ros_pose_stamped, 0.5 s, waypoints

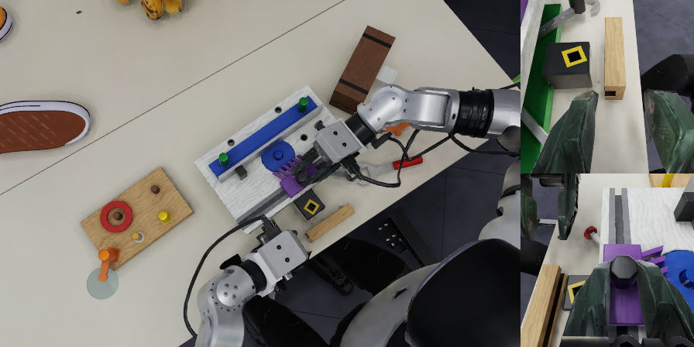R 255 -28 100, 1 86 -50, 100 0 1, 18. L 173 35 64, -4 -83 -56, -100 4 0, 33. Camera 164 128 771, 20 -15 -97, -59 -81 1
right_pose: {position: {x: 0.2549, y: -0.0280, z: 0.0997}, orientation: {x: -0.613, y: -0.613, z: -0.355, w: 0.349}}
right_gripper: {position: 0.0178}
left_pose: {position: {x: 0.1731, y: 0.0345, z: 0.0641}, orientation: {x: 0.610, y: -0.637, z: 0.325, w: 0.340}}
left_gripper: {position: 0.0330}

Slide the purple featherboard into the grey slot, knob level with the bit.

right_pose: {position: {x: 0.2541, y: -0.0233, z: 0.0994}, orientation: {x: -0.610, y: -0.615, z: -0.355, w: 0.352}}
right_gripper: {position: 0.0000}
left_pose: {position: {x: 0.1731, y: 0.0345, z: 0.0641}, orientation: {x: 0.610, y: -0.637, z: 0.325, w: 0.341}}
left_gripper: {position: 0.0321}
